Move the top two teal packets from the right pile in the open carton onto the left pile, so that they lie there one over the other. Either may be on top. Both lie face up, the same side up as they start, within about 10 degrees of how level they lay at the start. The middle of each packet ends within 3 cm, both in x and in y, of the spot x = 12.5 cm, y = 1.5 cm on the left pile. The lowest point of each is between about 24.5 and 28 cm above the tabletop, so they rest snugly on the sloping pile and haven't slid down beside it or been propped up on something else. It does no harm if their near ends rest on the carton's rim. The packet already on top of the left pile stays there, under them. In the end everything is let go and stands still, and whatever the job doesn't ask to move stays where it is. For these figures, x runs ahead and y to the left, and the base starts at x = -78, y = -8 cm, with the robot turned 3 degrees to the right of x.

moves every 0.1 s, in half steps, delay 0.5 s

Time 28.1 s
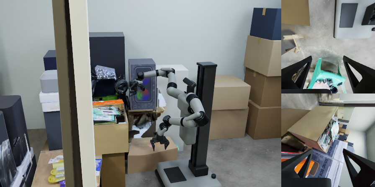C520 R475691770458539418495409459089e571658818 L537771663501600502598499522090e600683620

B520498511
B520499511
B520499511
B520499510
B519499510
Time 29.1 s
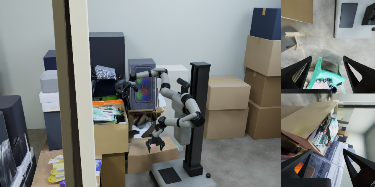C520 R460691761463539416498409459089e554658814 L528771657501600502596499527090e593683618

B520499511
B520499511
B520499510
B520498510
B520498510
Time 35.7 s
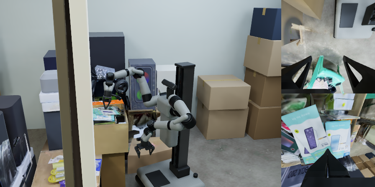C520 R433696690485596478510480403000e497645763 L508771643501600502592499540090e578683612

R491518500
R499512493
R500510491502500501500e483522508
R500510489e480528511
R499514497
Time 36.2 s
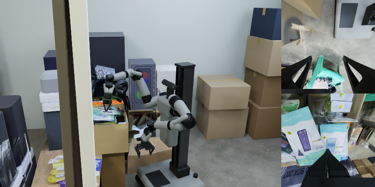C520 R434699686486598483512484402000e494648760 L508771643501600502592499540090e578683612

R491510505
R496508498
R499508497e488518508
R499510497e487522509
R498512499
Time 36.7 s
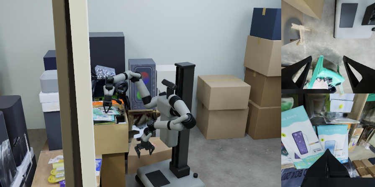C520 R434702684486598483512485402000e491652761 L508771643501600502592499540090e578683612

R496508500
R496506500
R498506499
R498508499e490518508
R501508498e489520510
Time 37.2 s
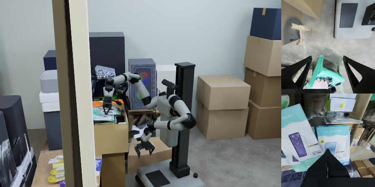C520 R434704683486598484512485402000e489655762 L508771643501600502592499540090e578683612

R499510502
R496504505
R497502503
hold
hold
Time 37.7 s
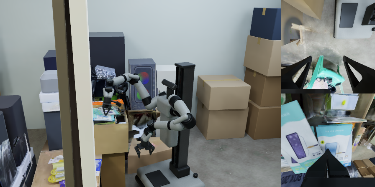C520 R435706683486598483513485402000e488657763 L508771643501600502592499540090e578683612

R499500513
R496500524
R498500530
R498502530
R498502528
R499502526
R501500522
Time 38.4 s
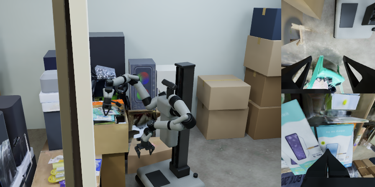C520 R433706685486597483511484402000e487659765 L508771643501600502592499540090e578683612

R502498521
R501482513
R501470507
R499468513489500500500
R497472521478500499500
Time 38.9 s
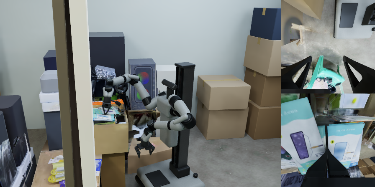C520 R433707691486598483511484402000e488660770 L508771643501600502592499540090e578683612

R495480535468500499500
R491484544463500499500
R491486549461500498500
R489482548461500500500
R492480547461500500500
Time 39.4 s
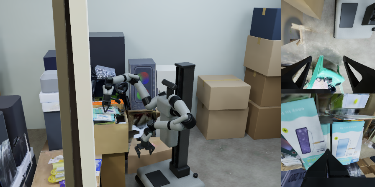C520 R432702695486596478510479403000e489663775 L509771642501600502592499540090e578683612

R492482547461500500500
R492482547461500500500
R489482548461500500500
R486480551461500500500
R488480552461502500500
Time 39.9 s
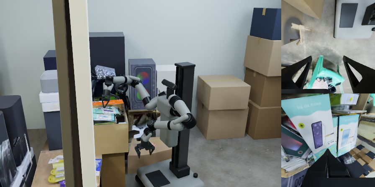C520 R428699707485585450508450414000e492675790 L508771642501600502592499540090e578683612

R489480550462502501500
R489480550462500502500
R491480544466500502500
R493486539471500500500
R497488525480500500500
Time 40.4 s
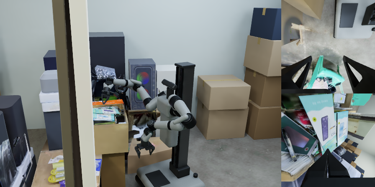C520 R425695719485565425507425434000e497687799 L508771642501600502592499540090e578683612

R498492514487500499500
R502494505494498499500
R502492501
R503494499
R503494499
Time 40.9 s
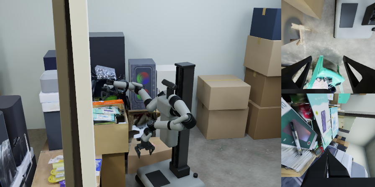C520 R423691729483543411508411455000e500694803 L508771642501600502592499540090e578683612

R503496497
R503494497
R503496499
hold
hold
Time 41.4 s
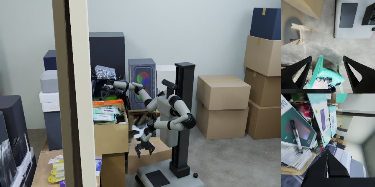C520 R422691730483541411508410457000e500695803 L508771642501600502592499540090e578683612

R501496498
hold
hold
hold
hold
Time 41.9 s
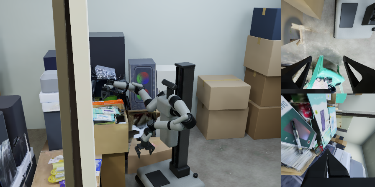C520 R423691730483541410508410457000e499695803 L508771642501600502592499540090e578683612

R502506490500496500540
R504514482499492502540
R505522478500488500540
R502524481500490500524
R501514487502494501511
R501516487502492501500e490480493
R503516484502490501500e487476490
R505518478502490501500
R509510475501488503500
R505514478501488503500
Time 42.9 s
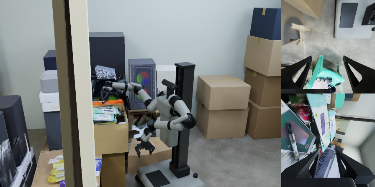C520 R424695725490539408511409460051e497693800 L508771642501600502592499540090e578683612

R500516489502494501500
R501514487500496500500e493482492
R502508486500494500500e493476492
R502508481502494501500
R502500481501496503500
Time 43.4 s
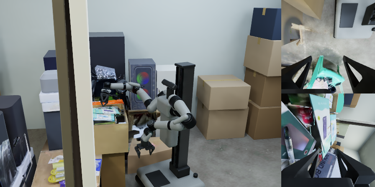C520 R425699720498538408515409462051e494691797 L508771642501600502592499540090e578683612

R499502488
R498510490
R496508489e499482497
R499504487e497478497
R499500488
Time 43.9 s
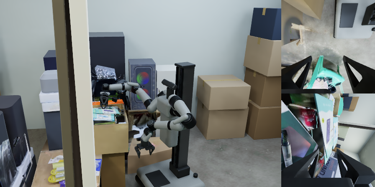C520 R426702717503537407516408463051e492688795 L508771642501600502592499540090e578683612

R499492488
R499498488
R499500488
R499500488
R499502487
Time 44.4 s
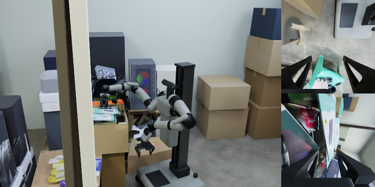C520 R425705715503538407514408463051e491687794 L508771642501600502592499540090e578683612

R499500488
R500502491
R500496491
R500492489
R499492493
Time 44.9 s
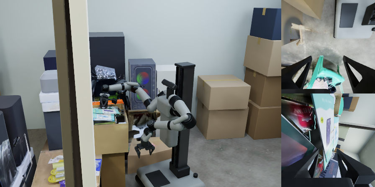C520 R425704712503537407515408463051e491686794 L508771642501600502592499540090e578683612

R497496497e499484497
R496496498e499486497
R497494497
hold
hold
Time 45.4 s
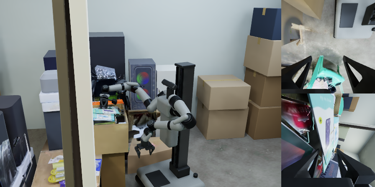C520 R426705711503537407515408463051e491686793 L508771642501600502592499540090e578683612

hold
hold
hold
hold
hold
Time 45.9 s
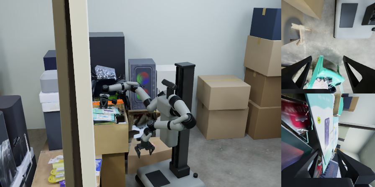C520 R425704710503537407515408463051e491685793 L508771642501600502592499540090e578683612

R500494500502500501460
R500490500502500501460
R500486500500500500462
R502488501500498500482
R501492503501500498494
R501492503501500498494
R499494506501500498495
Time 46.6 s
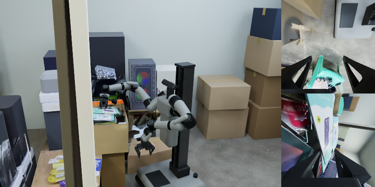C520 R425703710502538408516409462019e491684793 L508771642501600502592499540090e578683612

R499492506
R500484504
R500474504
R501468503
R502464501
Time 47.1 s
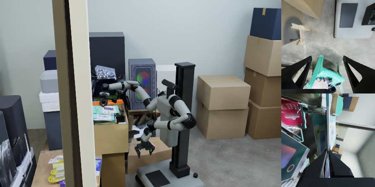C520 R426700709502537407517408464006e491683792 L508771642501600502592499540090e578683612

R501464503
R501464503
R501472503
R502484501
R501494503
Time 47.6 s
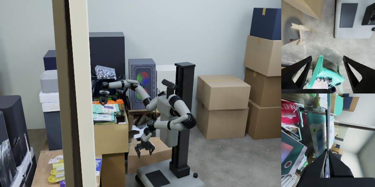C520 R426696709502538408516409463005e491680792 L508771642501600502592499540090e578683612

R500496504
R501496503
R501496503
R501496503
R501496503
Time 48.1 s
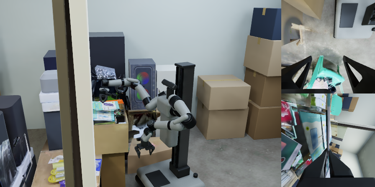C520 R425691709502538408517409463005e491677791 L508771642501600502592499540090e578683612

hold
hold
hold
hold
R499496473502500501496
R499496445503502503496
